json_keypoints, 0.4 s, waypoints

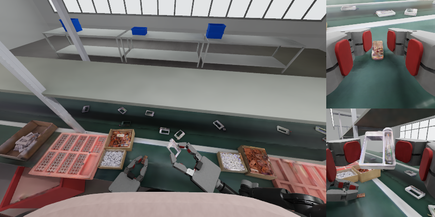R 349 -69 257, 60 78 16, 80 -60 -3, 32. L 360 136 36, 87 -39 -31, -42 -91 -4, 33. Base. Camera 80 2 886, 69 -1 -73, 0 -100 1
{"right": {"points": [276.8, -163.1, 237.7, 327.7, -53.1, 257.8, 369.6, -84.8, 256.4]}, "left": {"points": [256.1, 183.3, 73.6, 348.7, 112.5, 34.9, 371.0, 160.3, 36.8]}, "base": [0.0, 0.0, 0.000]}

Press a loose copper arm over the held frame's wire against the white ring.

{"right": {"points": [278.2, -163.6, 239.0, 332.6, -56.4, 259.6, 367.4, -82.8, 258.6]}, "left": {"points": [257.1, 184.4, 69.2, 350.6, 110.9, 35.8, 374.9, 163.8, 38.2]}, "base": [0.0, 0.1, 0.000]}
